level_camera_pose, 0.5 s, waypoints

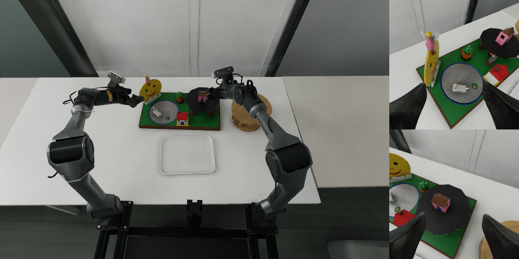R 105 660 603, -29 66 69, 92 0 39, 79. L -264 696 601, 55 59 59, 78 -12 -61, 79. Camera 907, 0 86 52, 100 0 0
R526665401471566569592500539079 L434674400555559559578488439079

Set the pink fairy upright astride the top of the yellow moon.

R526665401471567569592500539080 L433672395550564558581488443080
